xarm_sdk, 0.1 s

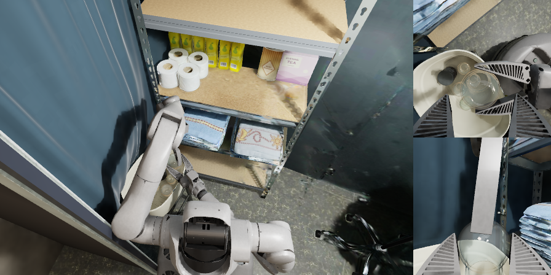R 454 201 358, 74 67 -4, 67 -74 0, 93. L 454 204 403, -16 2 -99, -74 -67 11, 114. Camera -182 -8 1538, 56 3 -83, 6 -100 1
right.set_servo_cartesian([454.4, 201.3, 358.4, -177.8, -87.9, 40.0])
right.set_gripper_position(658)
left.set_servo_cartesian([454.3, 204.2, 403.1, 173.8, 7.2, -48.6])
left.set_gripper_position(804)

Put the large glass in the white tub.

right.set_servo_cartesian([453.2, 203.4, 382.5, -182.3, -87.7, 44.4])
right.set_gripper_position(626)
left.set_servo_cartesian([454.4, 204.3, 403.0, 173.9, 7.2, -48.5])
left.set_gripper_position(809)
